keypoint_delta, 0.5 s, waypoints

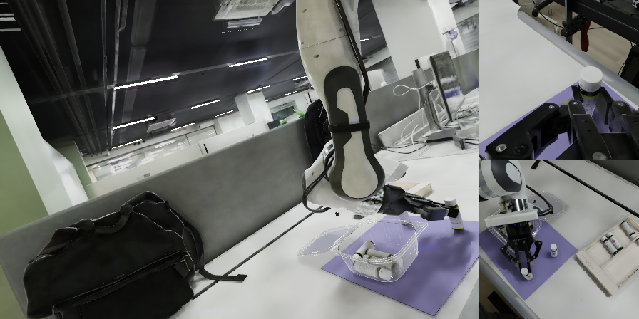R 407 329 559, 85 51 -10, -16 7 -98, 22. Camera 388, -2 6 100, 93 37 0

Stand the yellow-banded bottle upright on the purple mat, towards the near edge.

R499501503495504474501500516
